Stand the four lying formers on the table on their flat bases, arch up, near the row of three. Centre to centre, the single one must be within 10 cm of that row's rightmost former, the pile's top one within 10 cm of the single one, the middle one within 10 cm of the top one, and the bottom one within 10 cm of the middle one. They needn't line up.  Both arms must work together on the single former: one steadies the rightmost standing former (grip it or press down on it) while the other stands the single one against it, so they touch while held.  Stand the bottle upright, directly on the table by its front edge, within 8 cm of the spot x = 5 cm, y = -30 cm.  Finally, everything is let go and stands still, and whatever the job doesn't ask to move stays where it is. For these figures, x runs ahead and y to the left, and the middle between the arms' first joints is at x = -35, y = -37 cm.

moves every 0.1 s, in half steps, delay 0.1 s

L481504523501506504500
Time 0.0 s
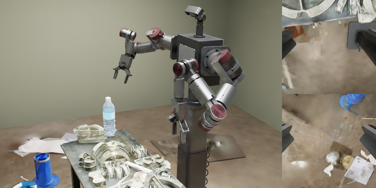C520 R465683807470594487418481554082e487641865 L548686589503600499467502594083e583639562

R501502504 L460508547501510509500
R502502505 L433516582503516516491e461492520
L415520608503522522491e450492529
L409518612500524523487
L408518616501526522493
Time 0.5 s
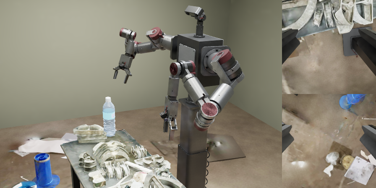C520 R465683807470594487418481554082e487641865 L534690607491600500480498598074e574639568

L409518614499526521490
L408520616498524523493
L409520619498524523489
L410520617496524522493
L411522615496524522490
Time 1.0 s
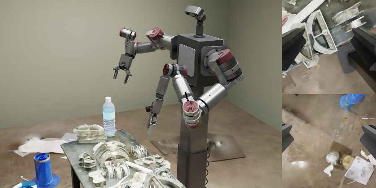C520 R465683807470594487418481554082e487641865 L511696636472596502502498600059e560643585

L412526611495522521493
L415536602495520520492
L419542597496518518495
L423554585497514516494
L427562580497514514500
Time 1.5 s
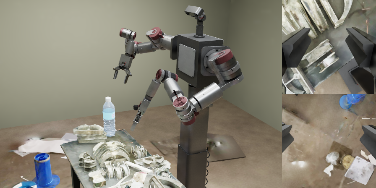C520 R465683807470594487418481554082e487641865 L489705663456590505520505598048e552645603

L432574572496512511500
L435582564497510509500
L449568548500508506500
L463552532501506504500
L480526514
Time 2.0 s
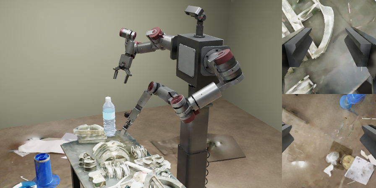C520 R465683807470594487418481554082e487641865 L474724679450586507528508596046e551648617

L494508504
L496500499
L495500496
L495498496
L497498497
L494500498
L495500496
L496498499
L495498496
L495498496
L495500496
L495500496
L497498497
L481518493
L463542491
L464546494
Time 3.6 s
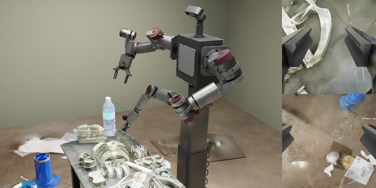C520 R465683807470594487418481554082e487641865 L470729680449586507529509595046e552649620

L469540498500502500500
L473536499
L476534502
L485520501499500502460
L494504500499500502460
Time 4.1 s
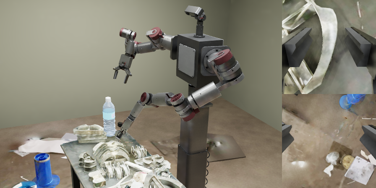C520 R465683807470594487418481554082e487641865 L464739679450586507529509595039e552649627

L496500499500500500467
L495498496500500500479
L497498497500500500479e494494492
L495498496499500502479
L495498496
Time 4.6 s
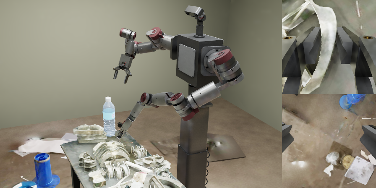C520 R465683807470594487418481554082e487641865 L464739680450586507529509595022e552649628

L495498496
L495498496
L495498496
L495498496
L495498496
L495498496
L495500496
L497500497
hold
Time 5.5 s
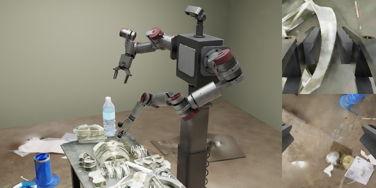C520 R465683807470594487418481554082e486641864 L464739681449586508529509595022e552649627

hold
R504506470501484503500 L502486501
R511512440502470505500 L506474502500502500490
R518520396501452509494 L516448503500506500490
R524524366502436511494e465514426 L522426504500506500490
R528526355503432516492e467512418 L525414500500512500490
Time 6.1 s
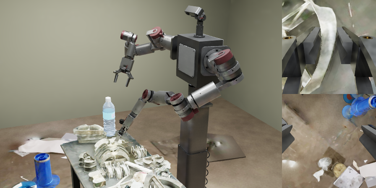C520 R468687793470594482408476530079e483645854 L467732681450586509532509594022e551647623

R523524356502432520495 L529410502500516500490
R526524354502432520493 L531424492499526496490
R528526355503434520495 L532440488498536493490
R528526355502436524493e507534413 L532462475499544491490
R530526356500436525495e517538421 L534478470500554489490
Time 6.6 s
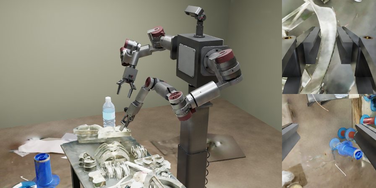C520 R474694756469589466415458469069e478649835 L477715681458588520556509582022e548640609

R532530361494440523494 L535488461503558491490
R527528363489444526500 L537492462506562494490
R523528370480452527500e534540501 L537496462508560494490
R520528371472456526500e543548524 L537496462512560496490
R519534381462460523500 L538494465516560497490
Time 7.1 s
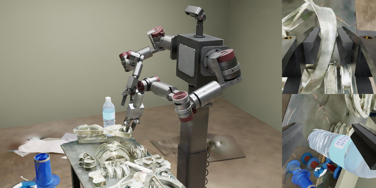C520 R480700719472575440454435439063e483657826 L488713673482589541594503534022e550634593

R515532385456464523500 L537494467518558498490
R508530416464476519500 L530496476515544499490
R509524439472482513500 L521494484513530500490
R507510468485490507500 L512496496508516501490
R503504492
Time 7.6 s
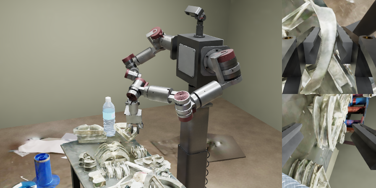C520 R482706695479548415482413455063e491664834 L495712665503583555600502492022e551634591

hold
hold
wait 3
R498512482502502501500
R494524464501504503500
R496522456499502502495
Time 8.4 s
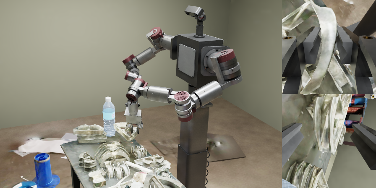C520 R482708692478547415483412456063e492666832 L495712665503583556600502492022e551634591

R498522459500502500495
R494518462500502500493e521516465
R495516466500500500495e520514469
R500510481499500497460
R501502492498500499460
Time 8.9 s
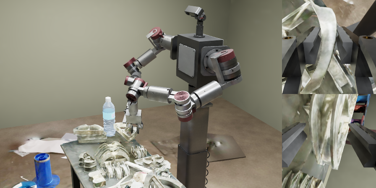C520 R480713684476547415483412456049e496669823 L495712665503583556600502492022e551634591

R501500498500500500460
R500500500500500500466
R500500500500500500466
R500500500500500500466
L500500500500500500523
L500500500500500500523
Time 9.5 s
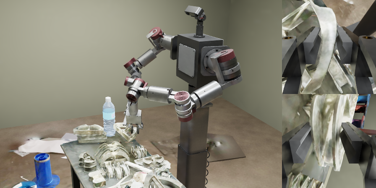C520 R480714683476547415483412456035e496669823 L495712665503583556600502492022e551634590

L499486491500500500520
L498474480
L497456467498498499500
Re512508502 L496442458498494499500
R499496497497510484490e528516493 L487446457496474501500
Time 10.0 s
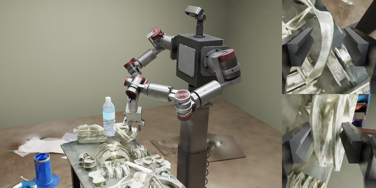C520 R480714683476548415483412455035e497670822 L495705661503583556600502492042e552631587

R498496495495524466490 L483456458492458499500
R498496489492538451490 L474472459493444502500
R499494485487550436490 L466482465495430502500
R502492484484556431490 L463494468497436503500
R502494484484556431490 L459502473498444506500
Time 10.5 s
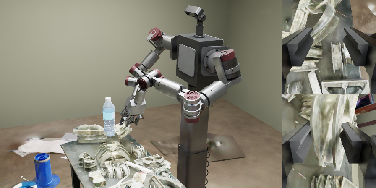C520 R477712681470552420436427476035e511676815 L489695653478585548591501541043e559628575

R504494482483556435490 L452514479501454504500
R502492482480558436490 L448522484502464505500
R502490482477560439490 L443530488503468503500
R502492482476560441490e559484436 L439536493503474503500
R504500478479556446490e539480444 L438538495505476504500
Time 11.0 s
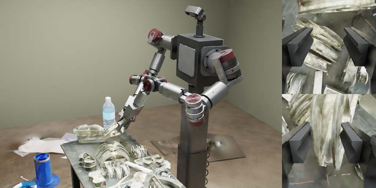C520 R476711678461559429408479533035e531677799 L474699648458583537568502573043e561632575

R496502475480550455490 L438538495505476504500
R495514473482542462490 L438538495505476504500
R494526470484538467490e504480463 L439536498505476504500
R490538467485530476490e482484472 L453530500503482503500
R484546467490522486490 L466522501503488503500
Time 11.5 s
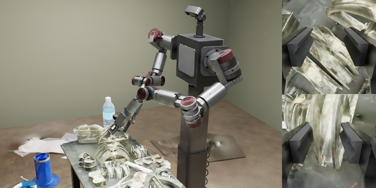C520 R474716672456564437432522570035e538672786 L458708647447580530550500587043e558638583

R486540474493516489490 L483512500502494501500
R493528476496510492490e469488485 L497504501
R496514486e472496496
R493498495 Le503510503
R496498501 Le503510503
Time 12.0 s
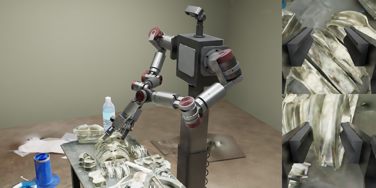C520 R473724667454565439442530576035e533669782 L455710647446579529546499589043e557639586

hold
hold
hold
R501502496500498500490 L494510498500500500483
R502506494501496498490 L488520498500500500483
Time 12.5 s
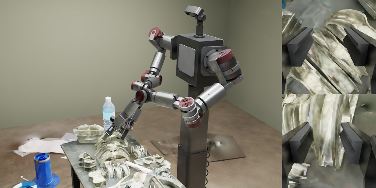C520 R472724667454565439442530576035e532669782 L455711647446579529546499589040e557640587

R500508494 L485522501500500500471
R498508493501498498490e468498501 L486522504500500500482
R501508492501496496490e463496502 L490520505500500500481
R494506494 L495520502500500500491
R498506493501498498490 L497520501
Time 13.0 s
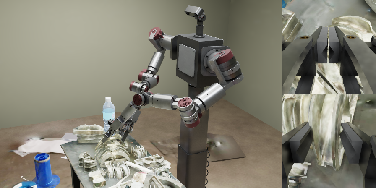C520 R472726665458566439440530574035e527668782 L451716647446579529546500589001e556641590

R500506494 L500520500
R500502494e480498502 L504516501
R502502494e478498503 L506512500
R498502493 L507510498
R500502494 L508510496
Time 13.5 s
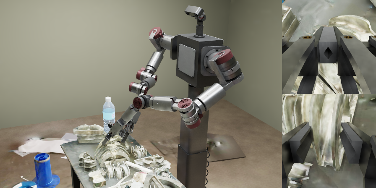C520 R473728663459567438440531574035e524667781 L451719647445579529547500589000e556643591

R503502492 L505508498
R503502492 L503506497
R503502492e486494497 L503504499
R503502491e484494497 L503504499
R500502494 L503504499
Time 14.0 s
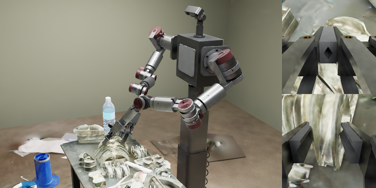C520 R473729662458567439441531574035e523666780 L451720647445578529547500588000e557644590

R499504497 L503504499
L503504499
L503504499
L503504499
L503504497
L503504497
L503504499
L503504499
L503504499
L503504499
L503504497
L503504497
L503504499
L503504499
R497496503500500500518 L503504499
R496492505500498500518 L503504499
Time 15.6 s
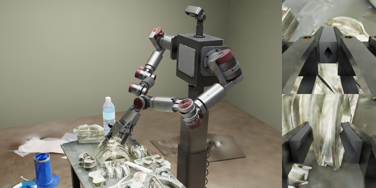C520 R472729662458567439440530574036e522666780 L451720647445578529547500588000e557643590

R502486511498500499515 L504478499501500498514
R508484520 L507452498501500498506
R516470533503500499500 L513436498501506503513
R521456543e485520537 L519430500501512503508
R516434550506496502500e469510534 L528432499501516503527
